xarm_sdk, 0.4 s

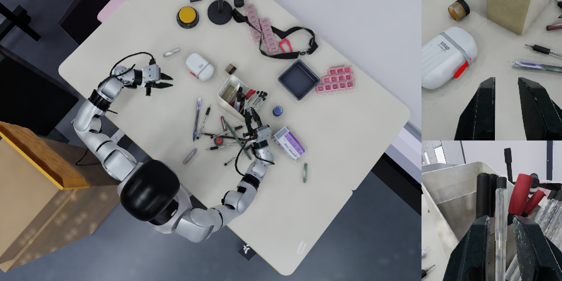R 396 -45 108, 52 85 11, 85 -51 -14, 16. L 299 226 133, 55 -66 -51, -77 -64 1, 16. Camera 138 -98 1328, 8 8 -99, 63 -77 -1
right.set_servo_cartesian([396.3, -45.1, 107.7, -52.4, -79.8, -68.8])
right.set_gripper_position(171)
left.set_servo_cartesian([299.4, 225.8, 133.3, 179.2, -59.4, -49.5])
left.set_gripper_position(169)

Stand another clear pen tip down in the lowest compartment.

right.set_servo_cartesian([382.0, -67.8, 113.8, -53.0, -80.2, -68.0])
right.set_gripper_position(174)
left.set_servo_cartesian([299.6, 226.0, 133.3, 179.4, -59.4, -49.6])
left.set_gripper_position(165)
